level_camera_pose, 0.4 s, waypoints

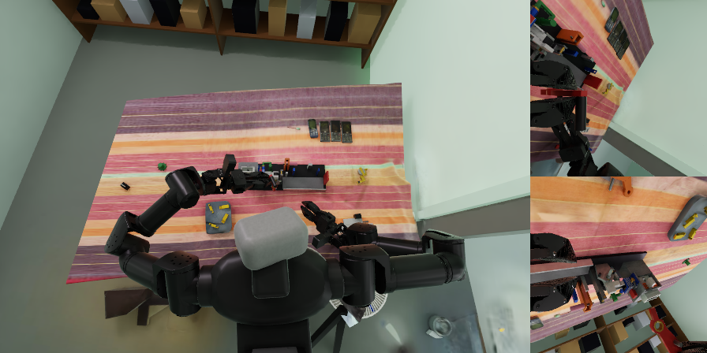R 158 1170 223, -61 44 66, 14 -75 64, 20. L 3 995 297, 90 40 18, 33 -33 -89, 8. Camera 1286, -1 96 30, 100 2 0
R539793306439544566514425564020 L501749324590540518533467411008

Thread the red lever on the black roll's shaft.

R540792306439544566514424564020 L503754324588546513528474408000
